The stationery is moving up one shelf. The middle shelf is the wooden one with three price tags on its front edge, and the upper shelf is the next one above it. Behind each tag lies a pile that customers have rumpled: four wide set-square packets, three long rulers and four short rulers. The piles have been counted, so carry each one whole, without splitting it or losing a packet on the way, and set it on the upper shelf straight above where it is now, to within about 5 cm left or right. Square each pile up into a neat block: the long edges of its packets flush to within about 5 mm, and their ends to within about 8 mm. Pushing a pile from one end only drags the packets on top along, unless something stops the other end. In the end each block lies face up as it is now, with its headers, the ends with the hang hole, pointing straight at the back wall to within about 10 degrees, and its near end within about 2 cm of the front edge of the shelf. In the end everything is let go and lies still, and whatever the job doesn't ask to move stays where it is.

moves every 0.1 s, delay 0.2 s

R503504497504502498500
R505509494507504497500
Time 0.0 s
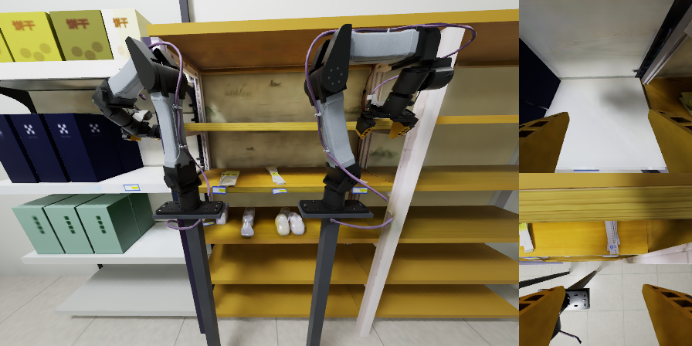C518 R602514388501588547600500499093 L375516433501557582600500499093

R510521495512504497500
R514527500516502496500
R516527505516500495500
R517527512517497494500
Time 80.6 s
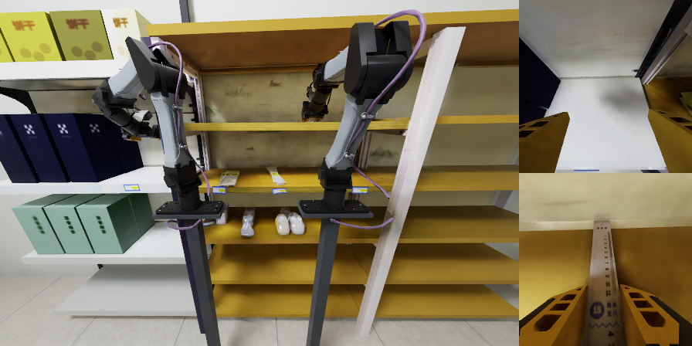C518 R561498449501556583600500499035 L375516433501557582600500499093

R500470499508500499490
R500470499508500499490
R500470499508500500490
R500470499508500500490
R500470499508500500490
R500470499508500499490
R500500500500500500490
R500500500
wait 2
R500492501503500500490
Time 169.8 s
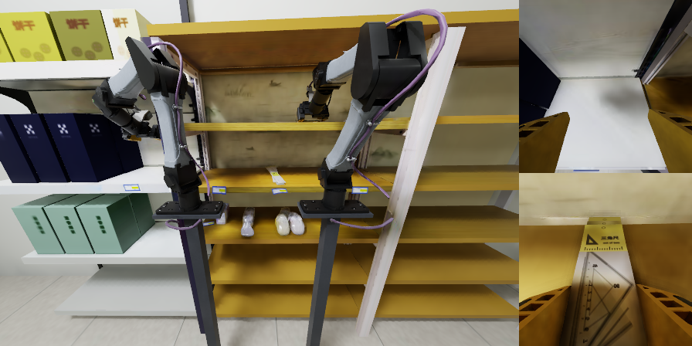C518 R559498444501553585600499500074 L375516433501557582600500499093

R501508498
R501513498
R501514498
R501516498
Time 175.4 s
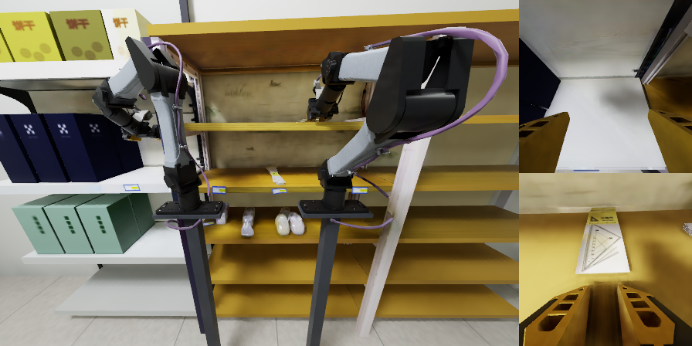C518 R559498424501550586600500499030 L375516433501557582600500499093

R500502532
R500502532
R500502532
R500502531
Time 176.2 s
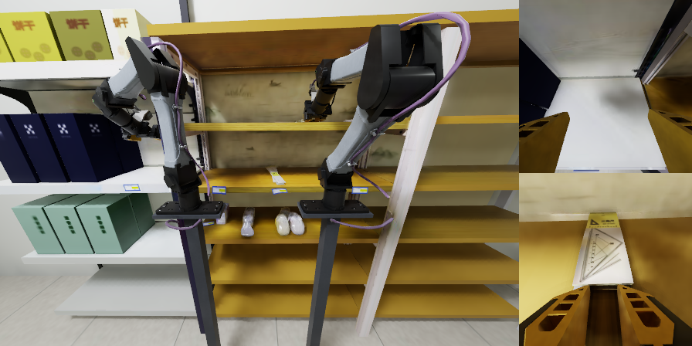C518 R559498437501551586600500498030 L375516433501557582600500499093

R501502520
R501502516
R500502512
R500502511
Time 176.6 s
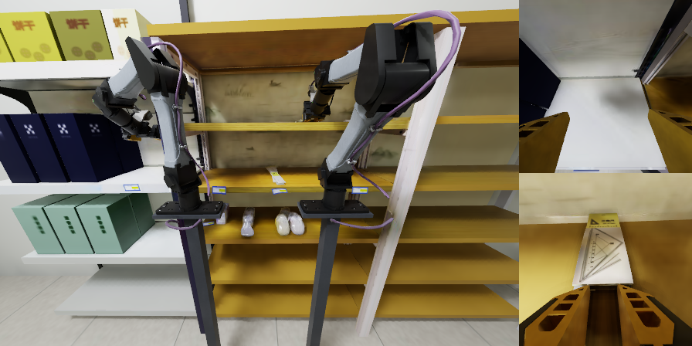C518 R559498440501551586600500498030 L375516433501557582600500499093

R500502511
R500501508
R500501505
R500500502
R500500501
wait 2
R500502502
R500502502
R500501502
hold
R500499491501499500540
R500497480501499500540
R498487483497499500540
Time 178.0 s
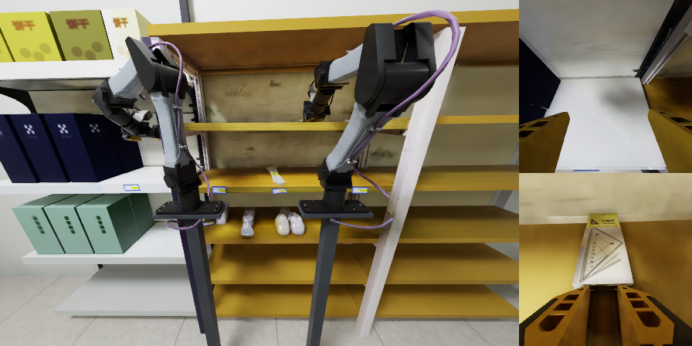C518 R560498439502551586600500497059 L375516433501557582600500499093

R498474488493498500524
R499469509492499500513
R499470526494498500500
R499486526495498500500
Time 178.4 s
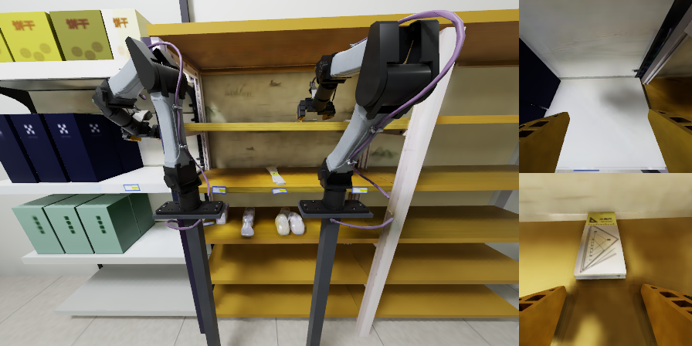C518 R560491437502555584600500497092 L375516433501557582600500499093

R499494529496498500500
R498492531499498500500
R498484536503498500500
R499485540504498500500
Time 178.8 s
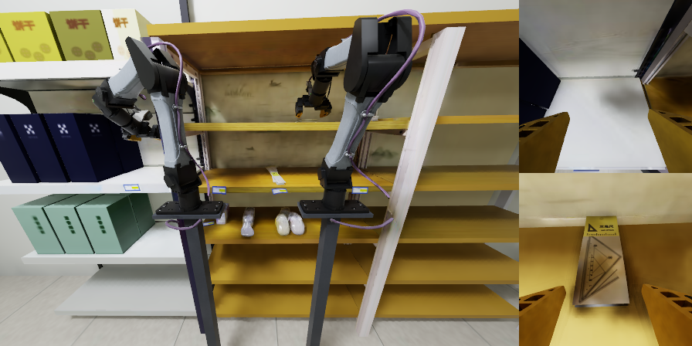C518 R560493448502564577600499497092 L375516433501557582600500499093

R500485543504499501500
R500482544506498501500
R499482546506498501500
R499482547506498501500
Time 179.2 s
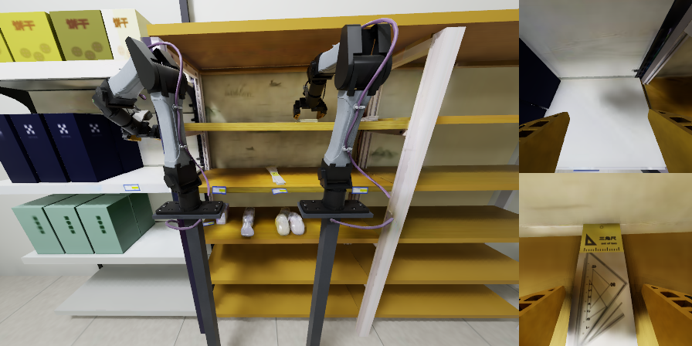C518 R560495460502568573600499497092 L375516433501557582600500499093

R498482545507498500500
R499491536507498500500
R499501526507498501500
R500504520507498500500
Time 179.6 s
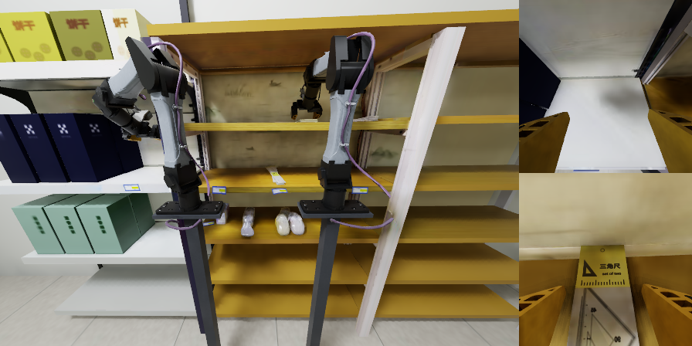C518 R560496472502569572600499498092 L375516433501557582600500499093

R499508517507498500500
R499506514506498501500
R500507513506498500500
R500512510504498500500
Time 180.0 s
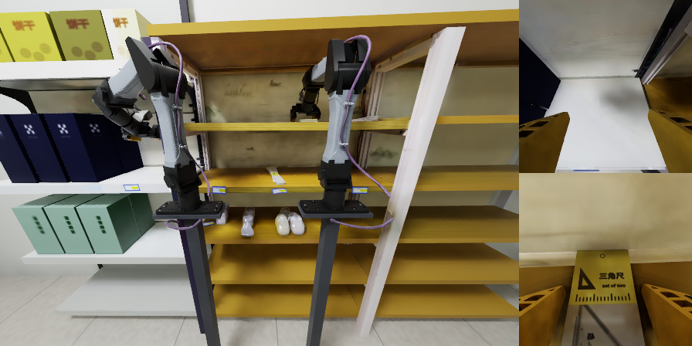C518 R559499476502566575600500498092 L375516433501557582600500499093

R499516507
R500516503
R501516499497499500500
R501516497495499500500
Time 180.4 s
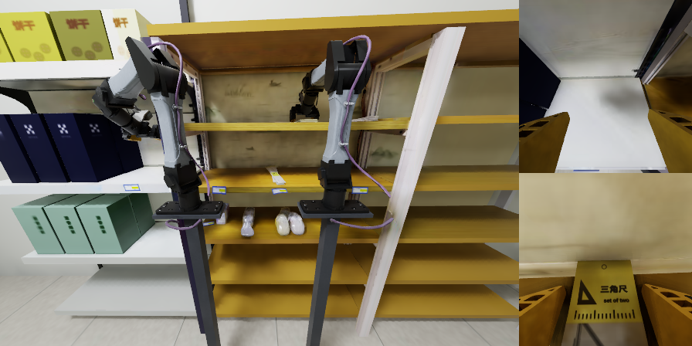C518 R559499479501561579600500498092 L375516433501557582600500499093

R501508497495499500500
R501500497495499500500
R501500497495499500500
R500500497496499500500
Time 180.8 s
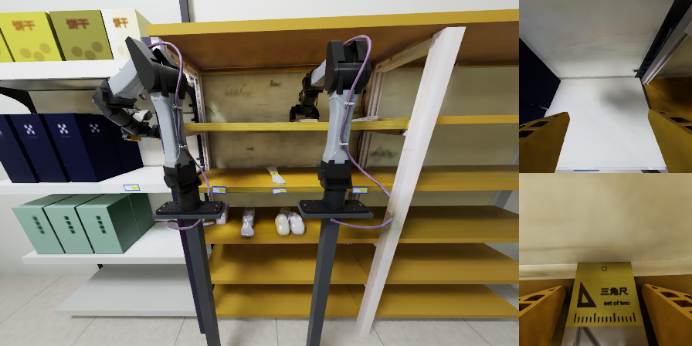C518 R559499478501562579600500498092 L375516433501557582600500499093

hold
hold
hold
R501500499499500500460
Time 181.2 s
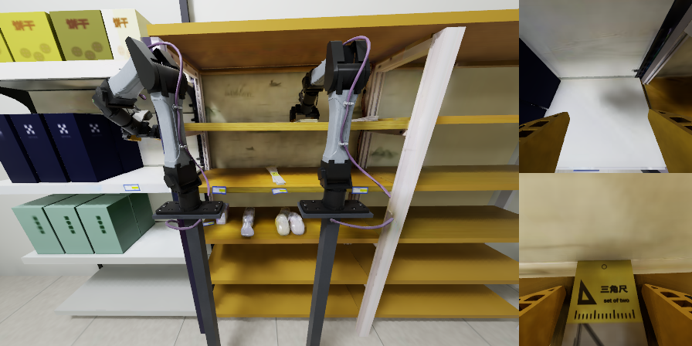C518 R559499478501563578600500498092 L375516433501557582600500499093

R499500500500500500460
R499500501501500500460
R500500501501500500460
R501500501501500500460
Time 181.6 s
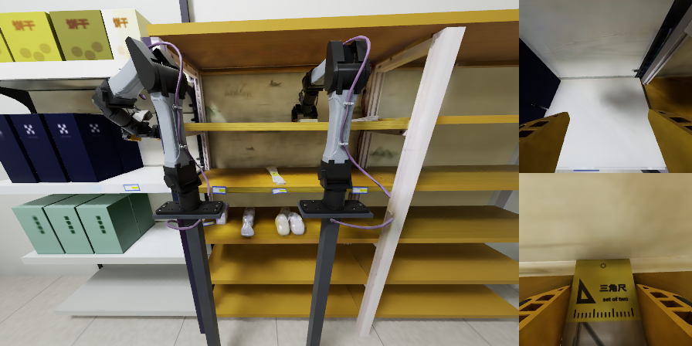C518 R559499478501564577600500498074 L375516433501557582600500499093

hold
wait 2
R500497501500500500520
R500494500499499500520
R501492487500499500517
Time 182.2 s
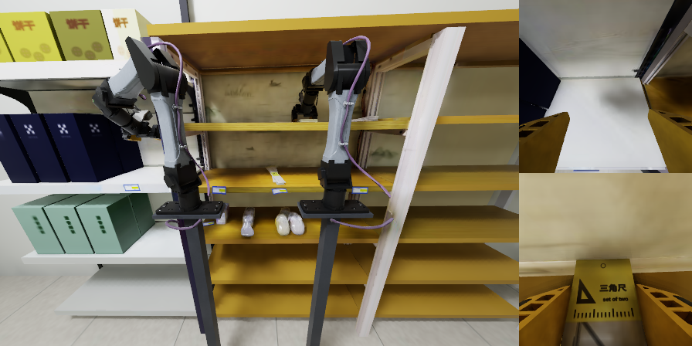C518 R559499478501564577600500498083 L375516433501557582600500499093

R501491475
R500491461503499499500
R499492450504499499500
R499492458504499499500
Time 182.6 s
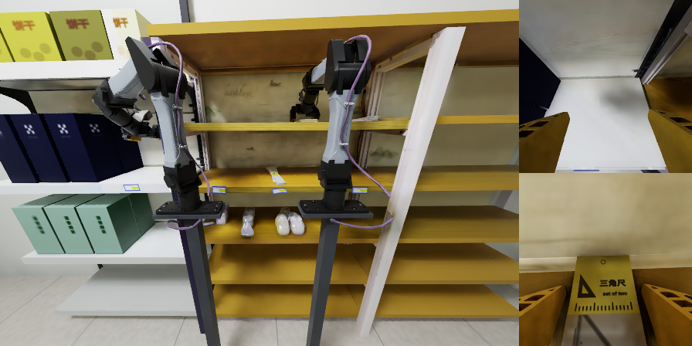C518 R559499473501565576600500498092 L375516433501557582600500499093

R500492463505499500500
R500494468505499500500
R500494468505499500500
R499493476505499500500
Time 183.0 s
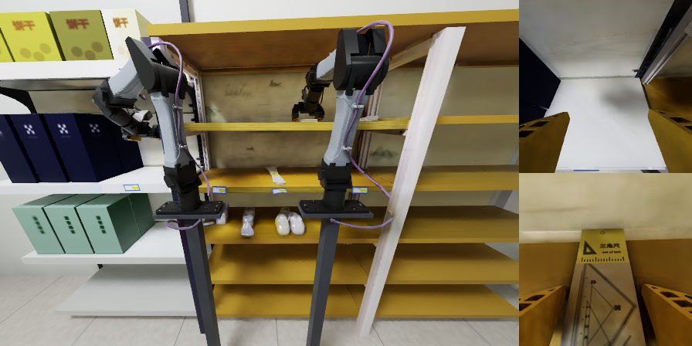C518 R559498460501563577600500498092 L375516433501557582600500499093

R499499485505499500500
R499505492506499500500
R499507494506499500500
R499510495504499500500
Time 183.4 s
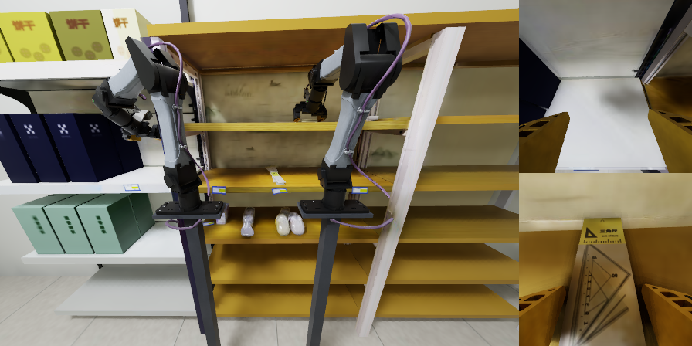C518 R559498454501560580600500498092 L375516433501557582600500499093

R499512495
R499512495
R500512495
R499507495
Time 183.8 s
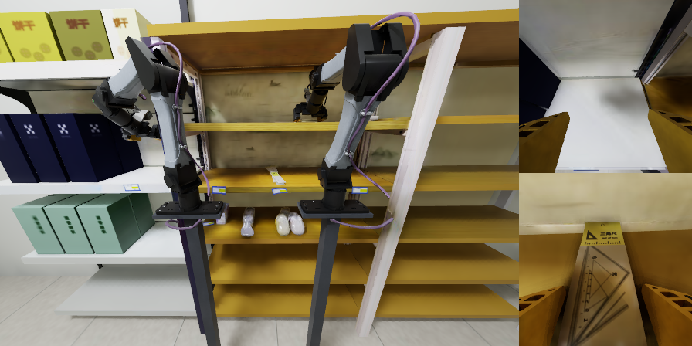C518 R559498454501555583600500498092 L375516433501557582600500499093

R499501495
R500501495
R500501495
R499501496
R499501497
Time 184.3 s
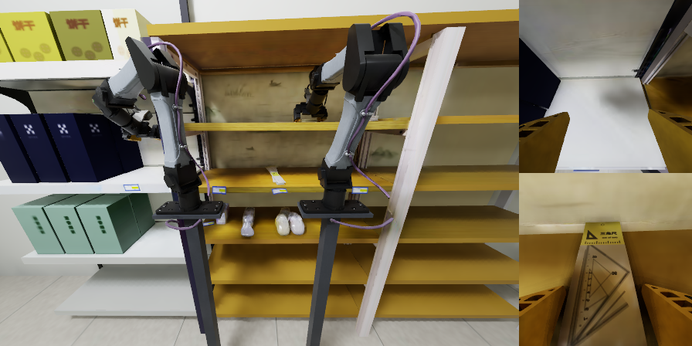C518 R559498453501556583600500498092 L375516433501557582600500499093

R499501497
R500501497
R499501497
R499501497
R499501497
R499501497
R500501497
R500501498
R499501498
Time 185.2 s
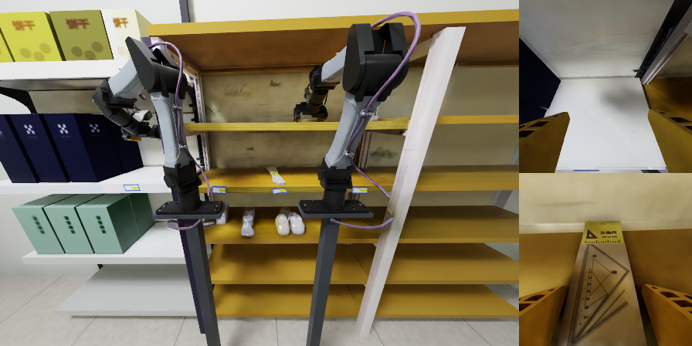C518 R559498453501557582600500498092 L375516433501557582600500499093

hold
hold
hold
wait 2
R500501499500500500460
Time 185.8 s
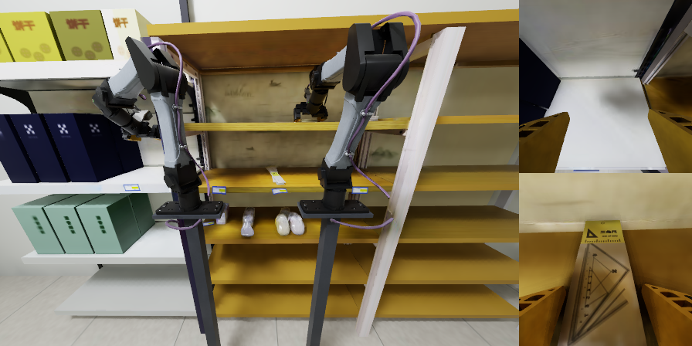C518 R559498453501557582600500499092 L375516433501557582600500499093

R500500500500500500460
R501500500500501500460
R501500500500501500460
R501500500500501500460
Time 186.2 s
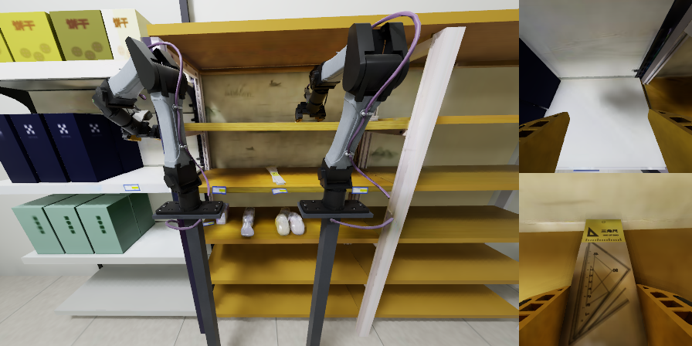C518 R559498452501557582600500499074 L375516433501557582600500499093

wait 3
R501495499501500500490
R500491497502500499490
R500487496503500499490
R500484495505500499490
R501484496506500500490
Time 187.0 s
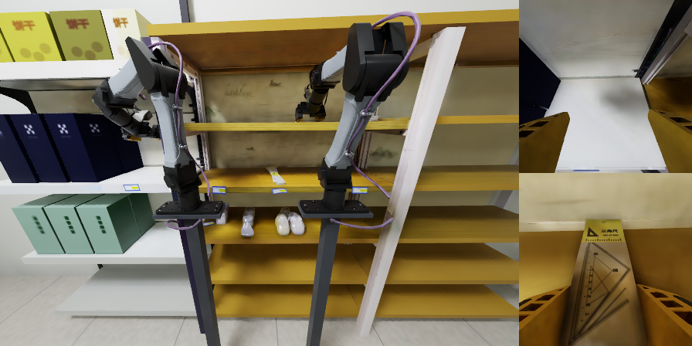C518 R559498452501558582600500499074 L375516433501557582600500499093

R501484496506500500490
R500485498506500500490
R500485499506500499490
R500485500506500499490
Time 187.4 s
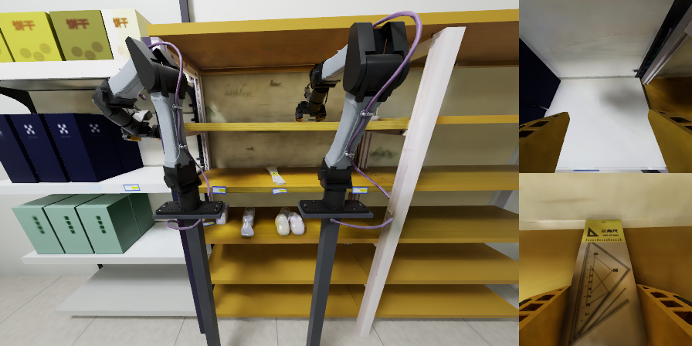C518 R559498451501558581600500499074 L375516433501557582600500499093

R501485500506500499490
R501485500506500500490
R500485500506500500490
R500485500506500499490
R500485500506500499490
R501484500506500499490
R501484500506500500490
R500484500506500500490
R500483500507500500490
R500481500508500499490
R500481500508500499490
R500481500508500499490
R501482500508500500490
R501481500508500500490
R500482501508500500490
R500483503508500499490
R500482503509500499490
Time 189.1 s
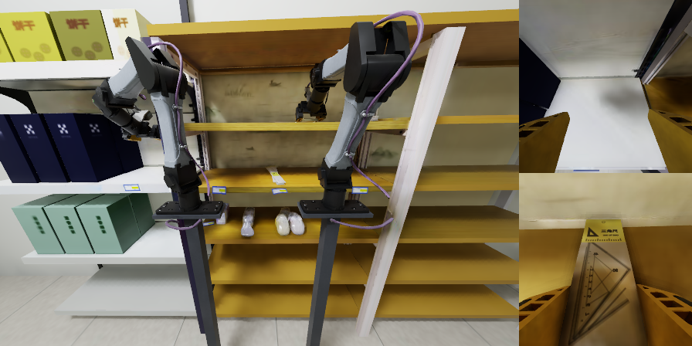C518 R559498450501559581600500499074 L375516433501557582600500499093

R501482503509500500490
R501482503509500500490
R500483504508500500490
R500484504508500500490
R500484504508500500490
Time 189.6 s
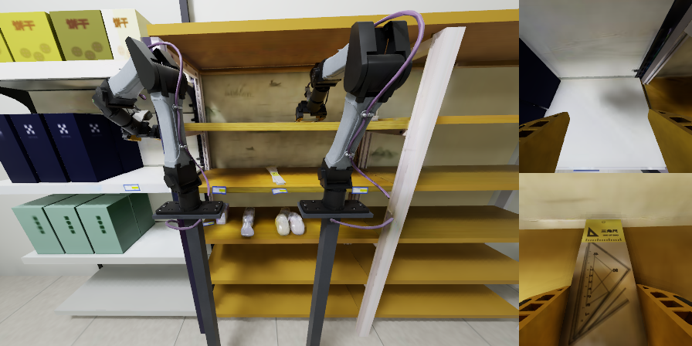C518 R559497450501558581600500499074 L375516433501557582600500499093

R500483504508500500490
R500483504508500500490
R500482504509500500490
R500481505510500500490
R500481505511500500490
R500481505510500500490
R500482505510500500490
R500483505510500500490
R500483506510500500490
R500483506510500500490
R500483506510500500490
R500483506510500500490
R500483506510500500490
R500483506510500500490
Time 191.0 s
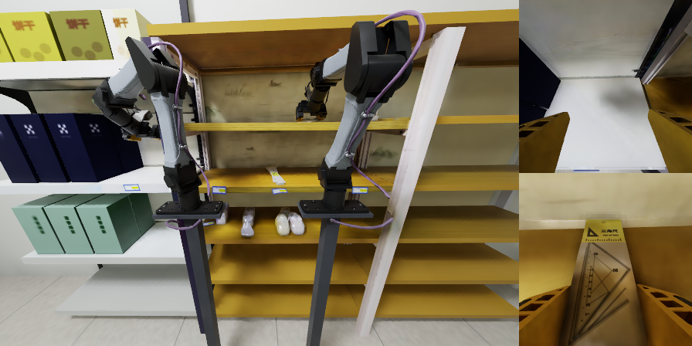C518 R559497449501558582600500499074 L375516433501557582600500499093

R500484507509500500490
R500488507507500500490
R500490507505500500490
R500492506504500500490
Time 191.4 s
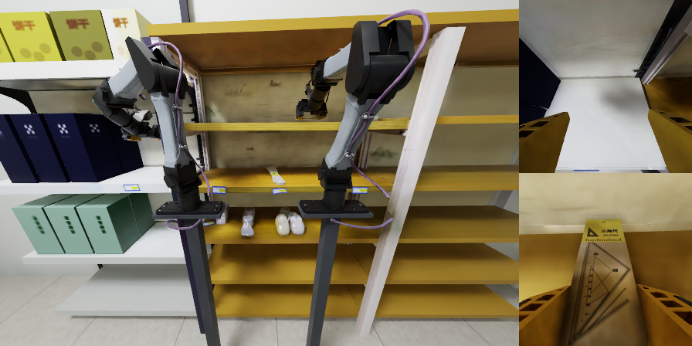C518 R559495449501554584600500499074 L375516433501557582600500499093

R500492506504500500490
R500492506504500500490
R500492506504500500490
R500492506504500500490
R500492506504500500490
R500493505504500500490
R500494504503500500490
R500496503
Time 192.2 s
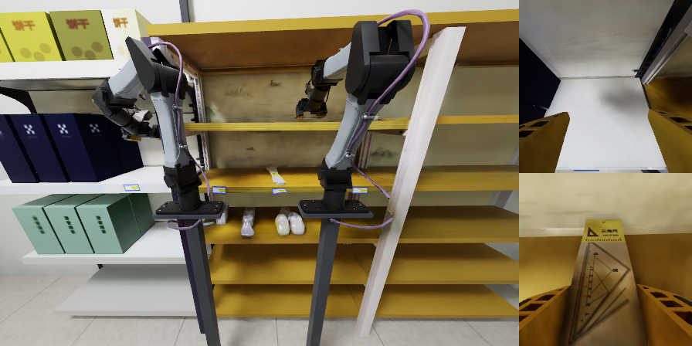C518 R559494450501552585600500499074 L375516433501557582600500499093

R500498502
R500498502
R500499502
R500499502
R500499502
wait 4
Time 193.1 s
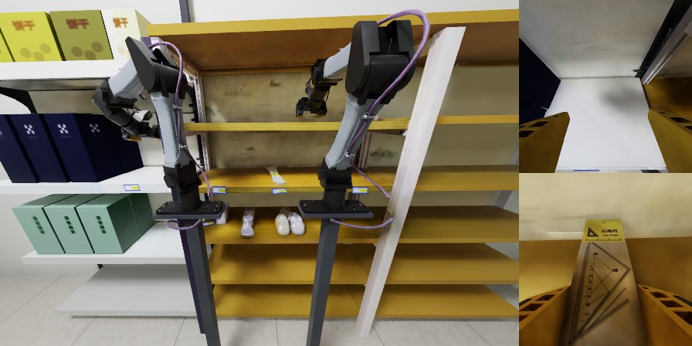C518 R559493451501551586600500499074 L375516433501557582600500499093

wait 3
R495490493
R489480485
R479475479
R470473474501501500490
R471479472
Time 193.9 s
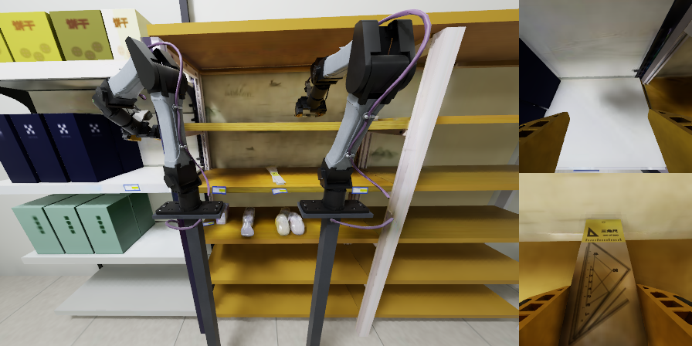C518 R555489450499550587600499502074 L375516433501557582600500499093

R473488473499505501490
R474495476498507501490
R472499478498508501490
R485499483498509501490
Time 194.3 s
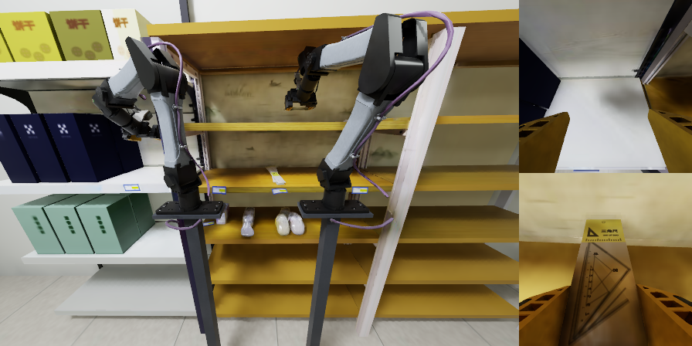C518 R540485444495548587600499507074 L375516433501557582600500499093

R487498486499510501490
R483500488498510500490
R473502486498508499490
R482502488498507499490
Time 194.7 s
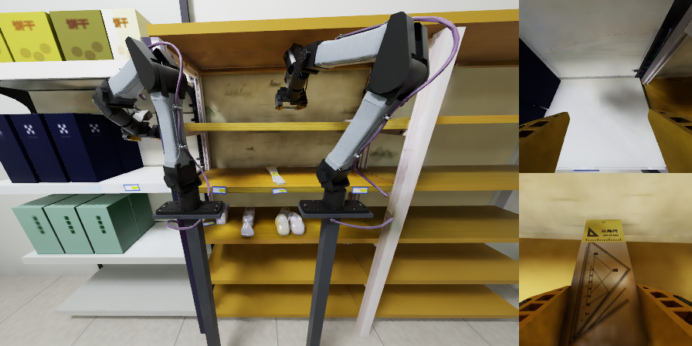C518 R530484440495548587600499506074 L375516433501557582600500499093

R487502488498509499490
R485500488499509499490
R474499486499508499490
R483501488499507498490
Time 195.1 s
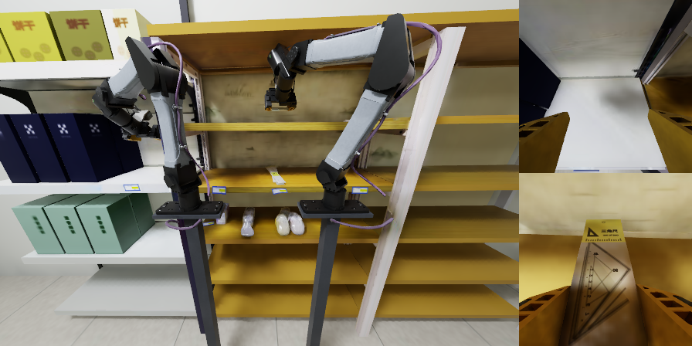C518 R519485437494549587600500506074 L375516433501557582600500499093

R486503489499508498490
R485502488500509497490
R475500486500507497490
R485501489500507497490
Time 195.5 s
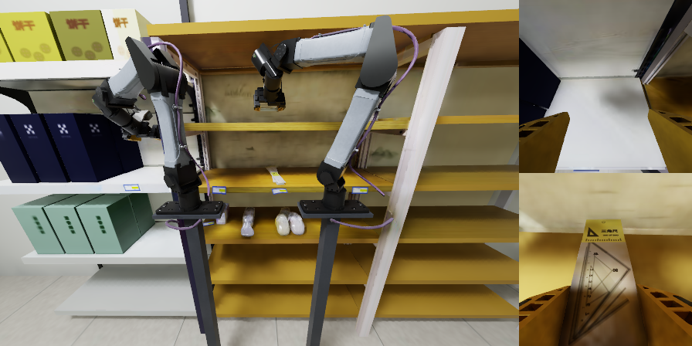C518 R505485433493549587600501507074 L375516433501557582600500499093

R488502489500508496490
R487501489500508496490
R476500487501507496490
R486503489500506495490
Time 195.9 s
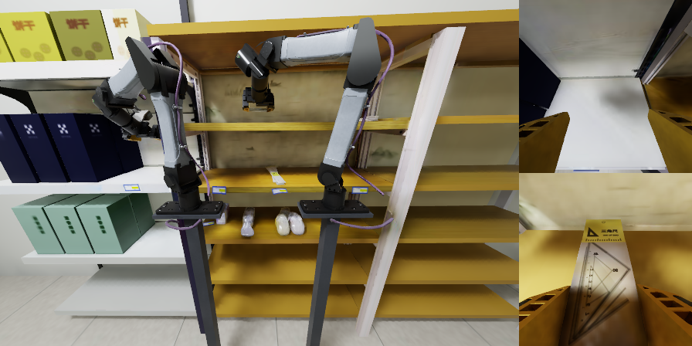C518 R495485431493549587600503506074 L375516433501557582600500499093

R488504489500507494490
R487502489501507494490
R477500487502506494490
R487503489501506493490
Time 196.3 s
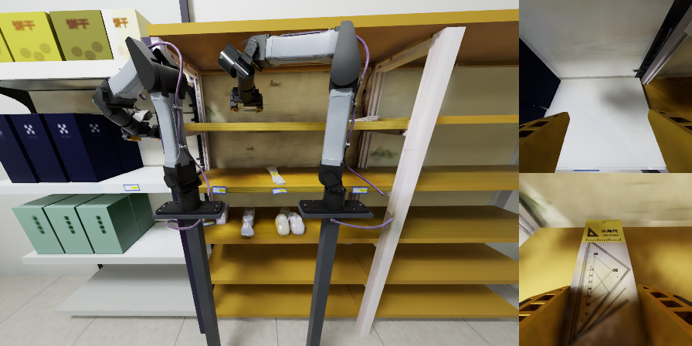C518 R484486428493550586600504506074 L375516433501557582600500499093

R489506490501506492490
R488506490501507492490
R482505489501506492490
R487515489500505490490
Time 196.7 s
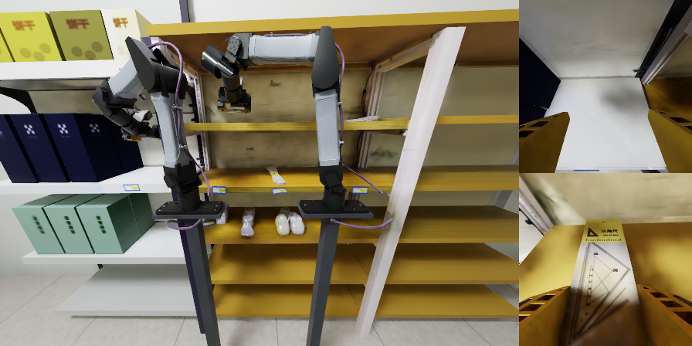C518 R472487425493551586600506505074 L375516433501557582600500499093

R498524492498505488490
R506528494497505487490
R505527496497505488490
R507519495498504490490
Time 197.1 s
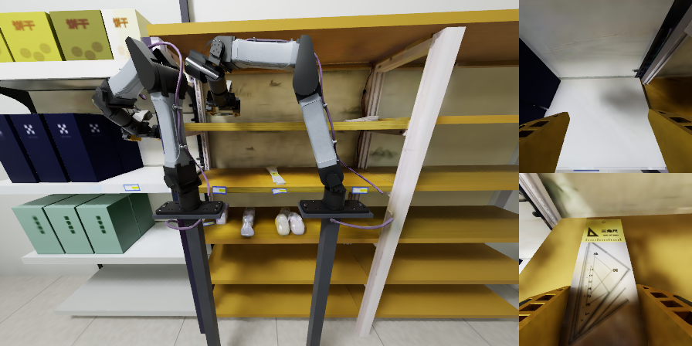C518 R464494423495554584600503504074 L375516433501557582600500499093

R506518494498503490490
R507518493497502490490
R506519493497502490490
R506519493497501490490
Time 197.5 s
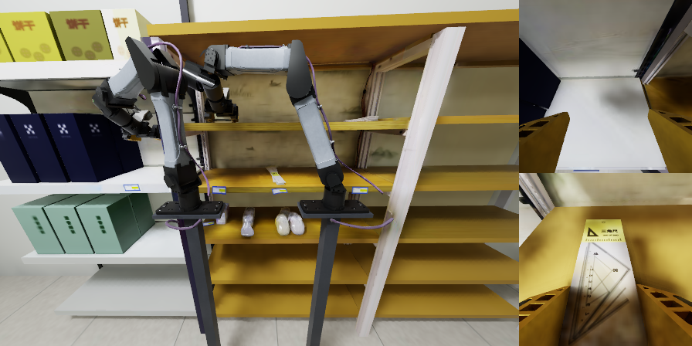C518 R462497423497555583600502502074 L375516433501557582600500499093

R507518493497501490490
R509509493498501493490
R512499492498501496490
R511500492498501496490
R511500492498501496490
R511500492498501496490
R511500492498501496490
R511500492498501496490
R511500493498501495490
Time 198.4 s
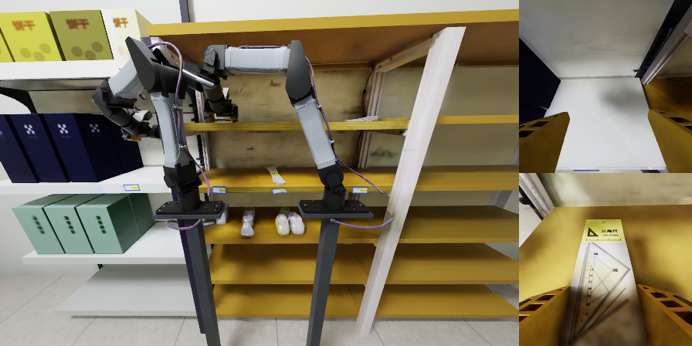C518 R462497423497555583600503502074 L375516433501557582600500499093

R512500495499501494490
R511500498500501494490
R511500500501501494490
R510500500501501494490
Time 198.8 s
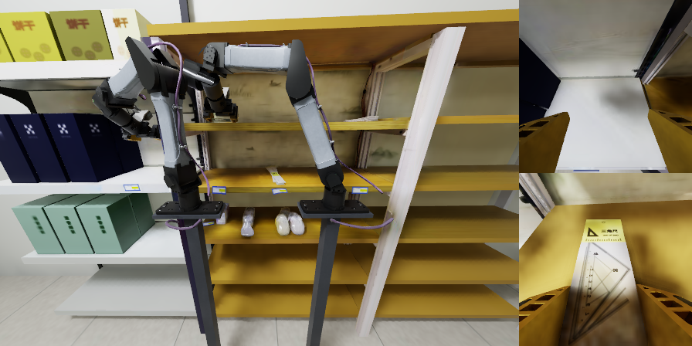C518 R462497421497557582600503502074 L375516433501557582600500499093

R510500500501501494490
R510500500501501494490
R510500500501501494490
R510500500501501494490
R509500500501501495490
R508500501501501496490
R505499501501501497490
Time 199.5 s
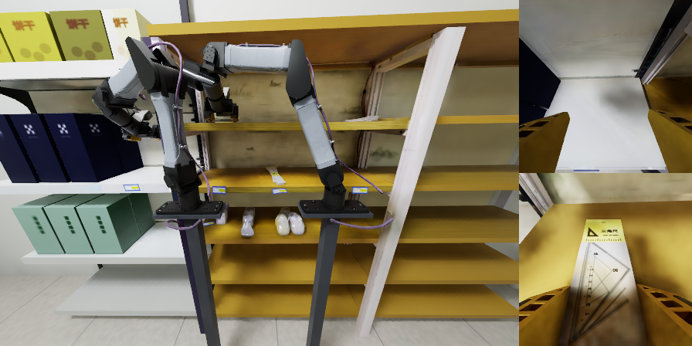C518 R464497421498557582600501501074 L375516433501557582600500499093

R504499501
R504499502
R503499502
R502499502
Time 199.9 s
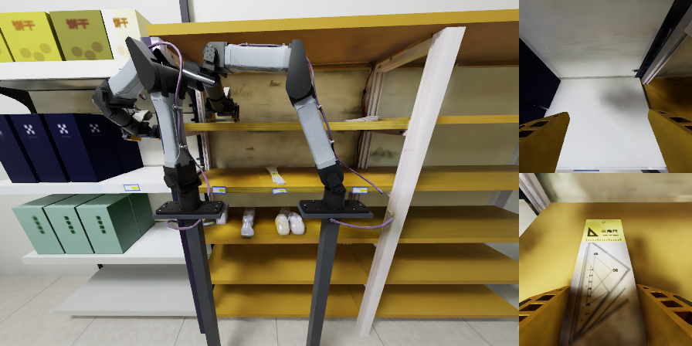C518 R464497420499557582600500501074 L375516433501557582600500499093

R502499502
R502499502
R502499502
R502499502
R502499502
R501499502
R501499502
hold
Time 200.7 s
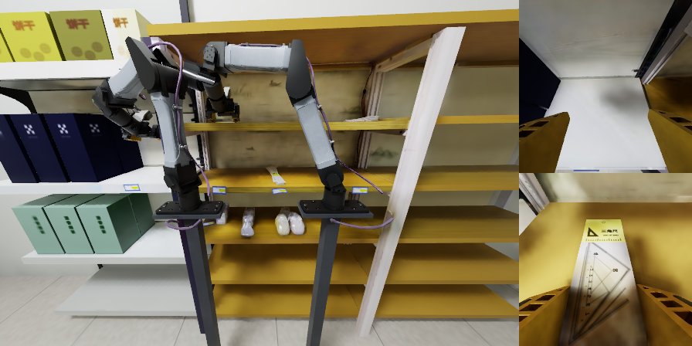C518 R465497420500557582600499501074 L375516433501557582600500499093

hold
hold
R500498501500500500520
R500497500500500500520
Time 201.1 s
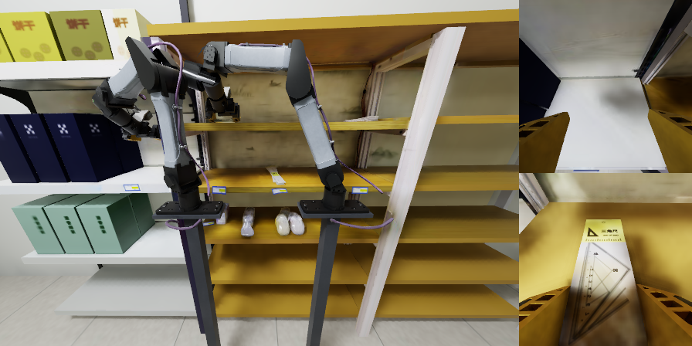C518 R465497420500557582600499501074 L375516433501557582600500499093

R500496500500500500517
R500498500
R501490499502498499500
R502480499505496498500
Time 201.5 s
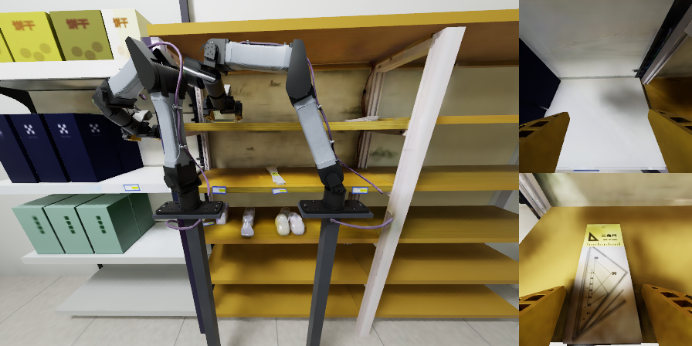C518 R465494421499556583600500501092 L375516433501557582600500499093

R509468495508491499500
R516455490510486499500
R524462479509485502500
R524474472507486505500
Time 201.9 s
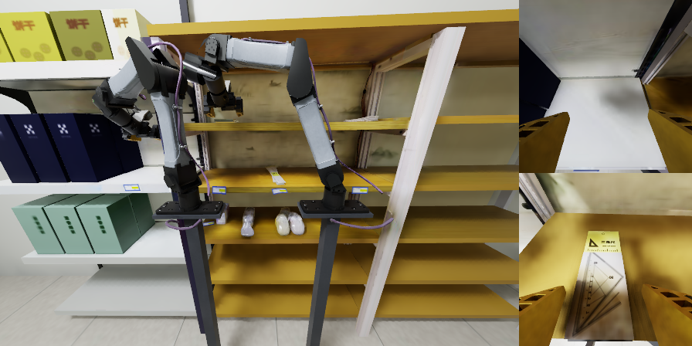C518 R468489420497552585600496506092 L375516433501557582600500499093

R515492474505489504500
R509508474503491504500
R507519473502493504500
R511523469501493505500
